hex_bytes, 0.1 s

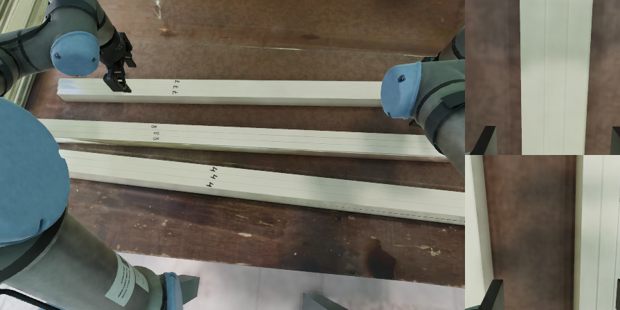R 366 655 329, 0 100 0, -9 0 -100, 73. L -334 690 469, 0 100 0, 6 0 100, 74. Camera 783, -7 94 33, 100 8 0

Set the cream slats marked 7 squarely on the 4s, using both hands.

7E96CD86F8027FF7E928F80080080080080080028D
